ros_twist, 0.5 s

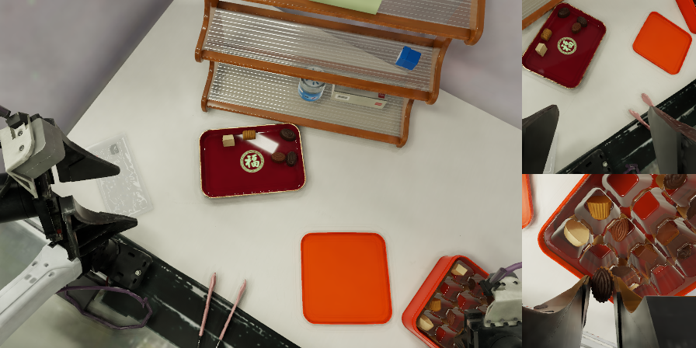R 232 -380 106, 30 19 -93, 58 -81 2, 21. L 135 213 319, 71 -56 -44, -50 -83 24, 86. Camera 150 -2 761, 23 14 -96, 51 -86 0

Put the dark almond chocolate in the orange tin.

right_twist: {linear: {x: 0.000, y: -0.001, z: -0.025}, angular: {x: 0.00, y: 0.00, z: 0.00}}
right_gripper: {position: 0.015}
left_twist: {linear: {x: 0.000, y: 0.000, z: 0.000}, angular: {x: 0.00, y: 0.00, z: 0.00}}
left_gripper: {position: 0.086}
